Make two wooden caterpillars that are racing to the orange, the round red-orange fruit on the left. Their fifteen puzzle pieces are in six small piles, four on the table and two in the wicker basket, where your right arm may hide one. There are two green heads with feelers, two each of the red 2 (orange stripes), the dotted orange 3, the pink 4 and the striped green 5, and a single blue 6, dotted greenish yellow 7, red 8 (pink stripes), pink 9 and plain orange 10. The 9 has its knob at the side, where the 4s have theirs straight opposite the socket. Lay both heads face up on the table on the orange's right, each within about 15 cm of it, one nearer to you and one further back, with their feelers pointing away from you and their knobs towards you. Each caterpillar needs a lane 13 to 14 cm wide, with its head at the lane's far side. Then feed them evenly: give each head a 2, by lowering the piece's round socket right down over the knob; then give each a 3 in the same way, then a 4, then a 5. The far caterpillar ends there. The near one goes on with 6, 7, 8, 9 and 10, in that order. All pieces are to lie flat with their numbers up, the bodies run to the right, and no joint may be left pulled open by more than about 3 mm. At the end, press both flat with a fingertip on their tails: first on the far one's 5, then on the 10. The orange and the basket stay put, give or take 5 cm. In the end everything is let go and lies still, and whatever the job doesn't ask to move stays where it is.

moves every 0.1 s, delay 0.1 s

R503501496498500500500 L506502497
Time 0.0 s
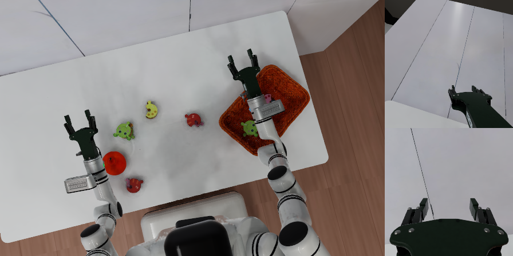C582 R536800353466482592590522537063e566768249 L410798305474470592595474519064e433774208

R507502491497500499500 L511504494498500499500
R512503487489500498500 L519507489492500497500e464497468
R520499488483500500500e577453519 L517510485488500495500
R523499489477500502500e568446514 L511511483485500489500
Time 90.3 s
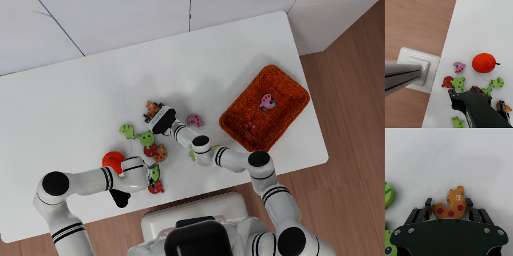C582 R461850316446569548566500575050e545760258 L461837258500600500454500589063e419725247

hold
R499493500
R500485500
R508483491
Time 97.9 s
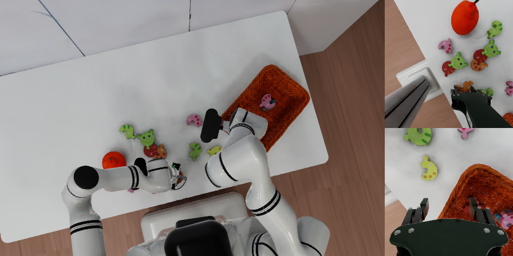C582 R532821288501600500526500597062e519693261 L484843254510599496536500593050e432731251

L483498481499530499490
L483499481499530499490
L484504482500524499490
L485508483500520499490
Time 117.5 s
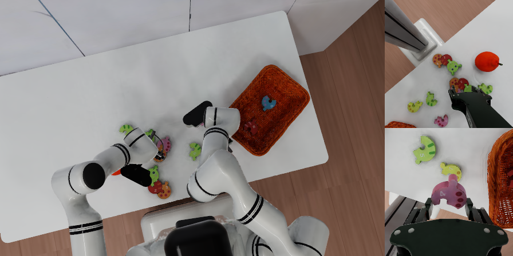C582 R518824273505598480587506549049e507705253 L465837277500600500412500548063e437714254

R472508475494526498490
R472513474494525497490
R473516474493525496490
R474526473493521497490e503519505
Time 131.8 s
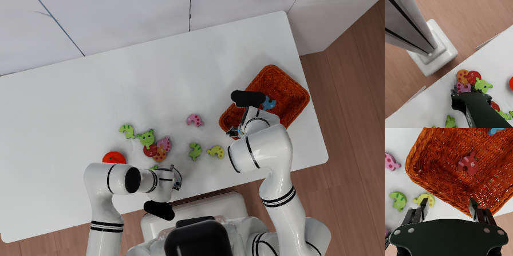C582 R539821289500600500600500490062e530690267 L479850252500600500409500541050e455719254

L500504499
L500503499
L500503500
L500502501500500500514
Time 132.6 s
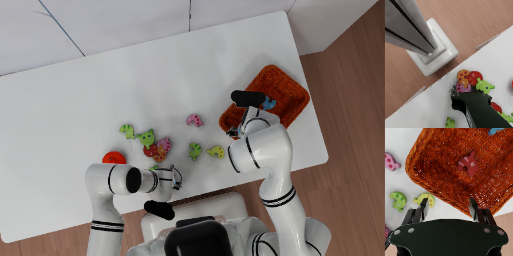C582 R539821289500600500600500490062e530690267 L479852252500600500409500541055e455720254

hold
L500499500
L500497501
L500495502
L500493502
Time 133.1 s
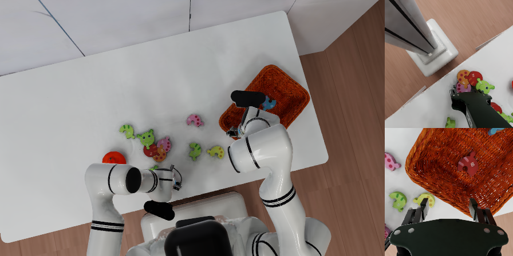C582 R539821289500600500600500490062e530690267 L479851251501600500409501541055e455720254

L500491502
L500490503
L498486505
L496482506
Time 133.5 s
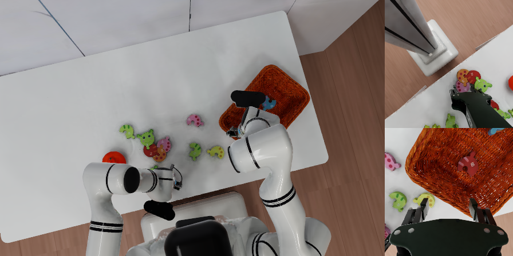C582 R539821289500600500600500490062e530690267 L479847252501600499409501541055e453716254

L485483517502498500500
L474487527503497500500
L465491538506495499509
L462493544508492498509
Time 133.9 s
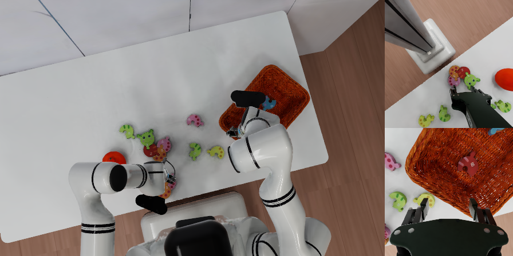C582 R539821289500600500600500490062e530690267 L470842261501600504408500539057e445711254

L460494547509492498506
L461495547508492497500e460502493
L460497546508493497500e459507491
L457499545508491497500
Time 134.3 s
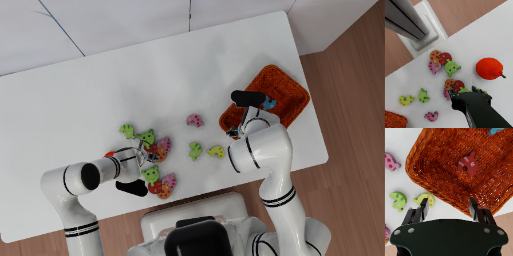C582 R539821289500600500600500490062e530690267 L455840281504599516405499530063e431712252

L462502540506493498500
L466503537504493498500
L476507522501495499500
L483510510500496499500
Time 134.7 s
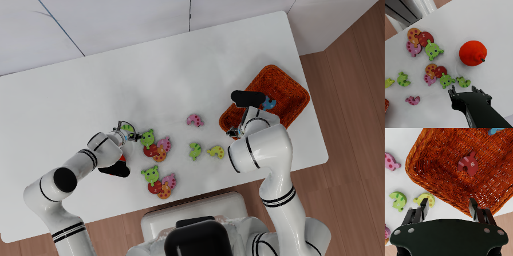C582 R539821289500600500600500490062e530690267 L441841297505597524403499524063e421718249

L496507501
L498503498
hold
hold
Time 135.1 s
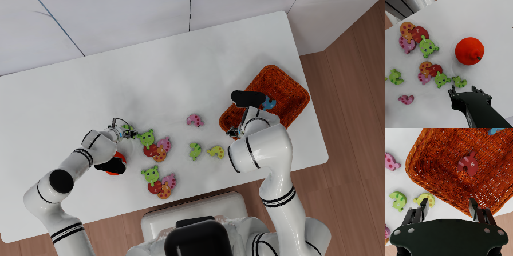C582 R539821289500600500600500490062e530690267 L440843298506597524403500522063e419722248

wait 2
L501506498
L501512497
L502517499
L502518501
L502514501
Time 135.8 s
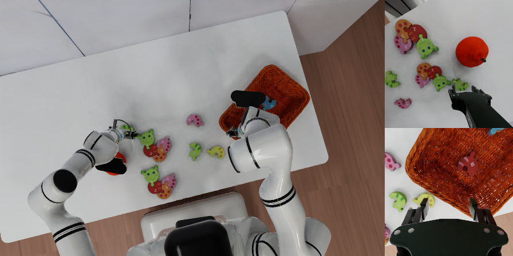C582 R539821289500600500600500490062e530690267 L440848298505597524403500523063e420726248

L501511502
L500506502499500500494
L501503499499500500494
L501501499500500500477
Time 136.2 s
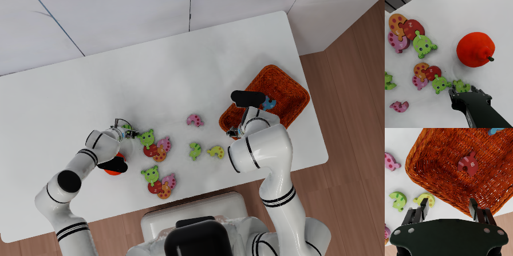C582 R539821289500600500600500490062e530690267 L441851299506597523403500523058e421730247

L500500500500500500480
L500500501500500500488
L500500500500500500489
L500500499500500500489
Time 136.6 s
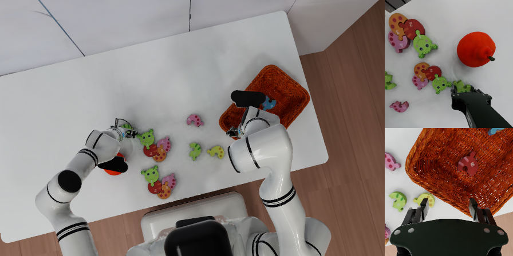C582 R539821289500600500600500490062e530690267 L441851298506597523403500523050e421730247

hold
hold
hold
L499492501
L499485500
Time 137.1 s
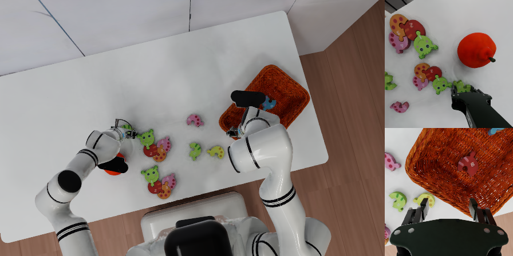C582 R539821289500600500600500490062e530690267 L441850298506597523403501523050e421728247

L505483502501512504490
L511485502502524507490
L514490500502532508490
L511494500502536509490
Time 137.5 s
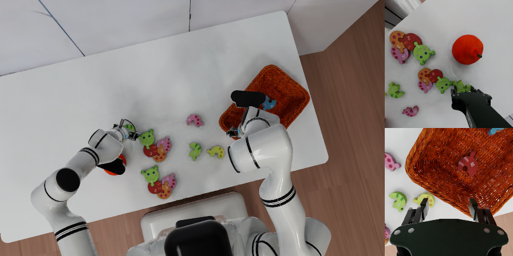C582 R539821289500600500600500490062e530690267 L444845298505597523415492552050e422724249

L509496500502536509490e496503498
L510497498505535511490e503496502
L502501496503520507490
L504498503502505501490
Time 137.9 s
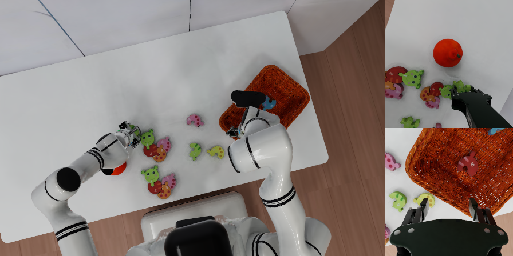C582 R539821289500600500600500490062e530690267 L447844296503597526447479582050e423722249

L503498503
hold
hold
hold
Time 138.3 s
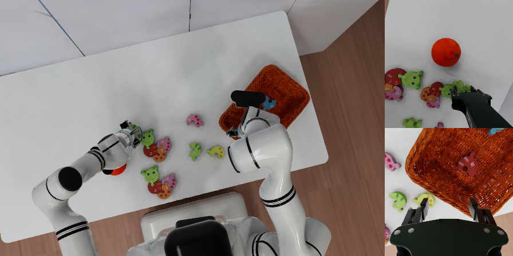C582 R539821289500600500600500490062e530690267 L448844297503596527447479582050e424722250

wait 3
L507500499500498499490
L514499498499496499490
L524499496499487497490
L529498496499476494490
L533498495498473493490
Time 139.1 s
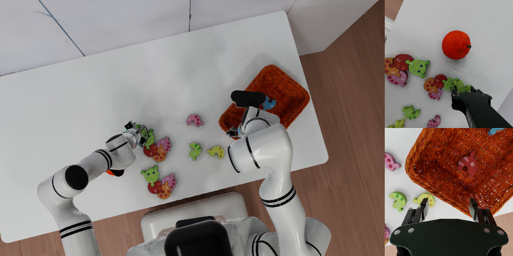C582 R539821289500600500600500490062e530690267 L456843296503596527428483568050e429721252

L533498495498469493490
L534499494499467493490
L534500494499468493490
L533504495499473493490
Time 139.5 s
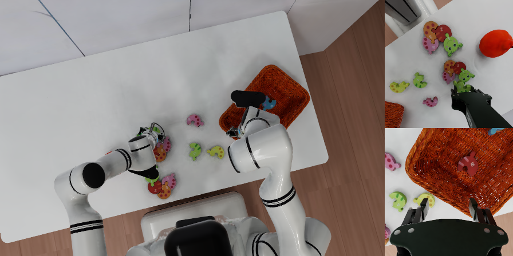C582 R539821289500600500600500490062e530690267 L469842295501597526403495523050e438722253

L531508495499475494490
L521513494499486497490
L513516494499497499490
L504511496
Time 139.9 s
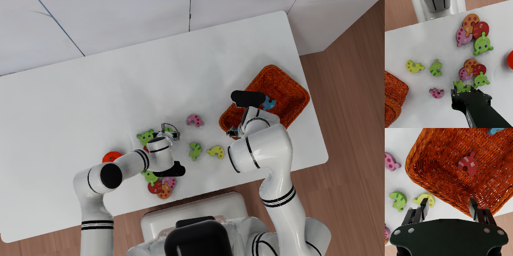C582 R539821289500600500600500490062e530690267 L478846294500597526400500500050e445726254

L502505497
L500502499
hold
L501501498
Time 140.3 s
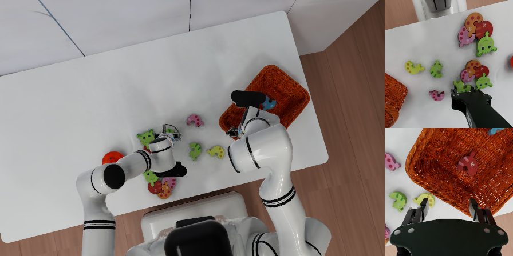C582 R539821289500600500600500490062e530690267 L479847293500597525400500500050e446728253

L501501498
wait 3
L500501499500499501490
L500501498
L500500500
L499501501
hold
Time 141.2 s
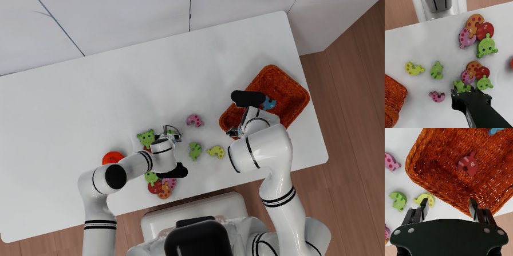C582 R539821289500600500600500490062e530690267 L479847293500597525400500500050e447728253

L499502500
L499502500
L499502499
L499502500
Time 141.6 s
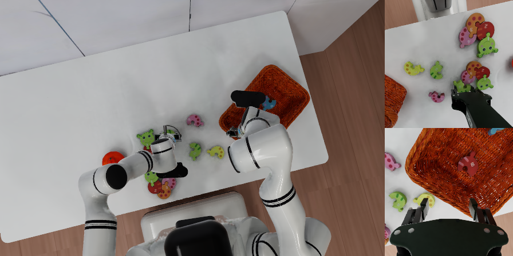C582 R539821289500600500600500490062e530690267 L479848293499597525400500500050e447729253

L500502500
L500503500
L501503500
hold
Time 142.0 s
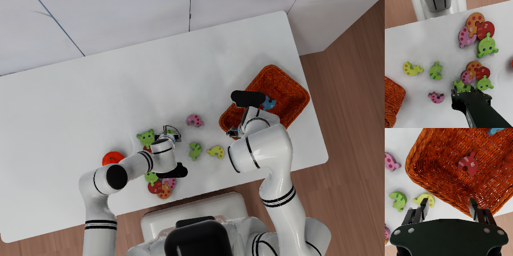C582 R539821289500600500600500490062e530690267 L478849293499597525400499499050e447729253

hold
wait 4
L500502500
L500503500
L500504499
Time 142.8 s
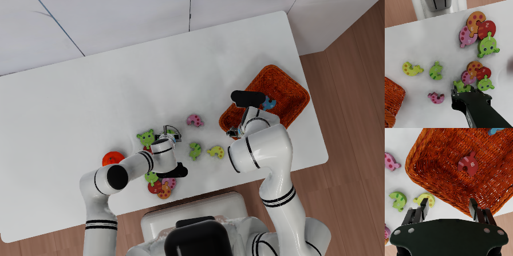C582 R539821289500600500600500490062e530690267 L478850293499597525400499499050e448730253

L500504499
L500504500
L500503500
L500502500499500500514
